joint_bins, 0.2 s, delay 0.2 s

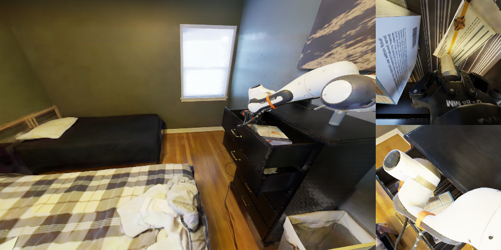R joints -5 44 7 -75 -30 117 102, 742 -75 -137, 0 -35 -94, 100 3 -1, 44. Camera -54 572 333, 88 -10 -46, -11 -99 0

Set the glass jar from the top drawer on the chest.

129 126 129 129 129 124 127 13
